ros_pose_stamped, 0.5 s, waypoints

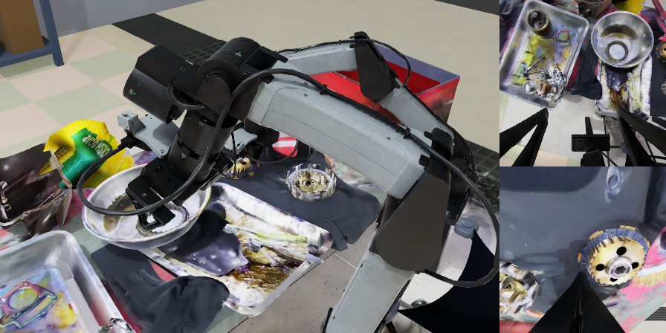R 446 -118 50, 6 -1 -100, 100 -6 6, 1. L 275 357 309, 45 1 -89, 2 -100 0, 98. Camera -112 740 741, 46 -68 -57, -83 -55 0
right_pose: {position: {x: 0.4463, y: -0.1182, z: 0.0501}, orientation: {x: 0.728, y: 0.685, z: 0.015, w: 0.025}}
right_gripper: {position: 0.0006}
left_pose: {position: {x: 0.2754, y: 0.3569, z: 0.3093}, orientation: {x: -0.973, y: -0.008, z: -0.230, w: 0.001}}
left_gripper: {position: 0.0982}

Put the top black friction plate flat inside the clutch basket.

right_pose: {position: {x: 0.4531, y: -0.1158, z: 0.0280}, orientation: {x: 0.727, y: 0.686, z: 0.012, w: 0.024}}
right_gripper: {position: 0.0016}
left_pose: {position: {x: 0.2753, y: 0.3569, z: 0.3093}, orientation: {x: -0.973, y: -0.008, z: -0.230, w: 0.001}}
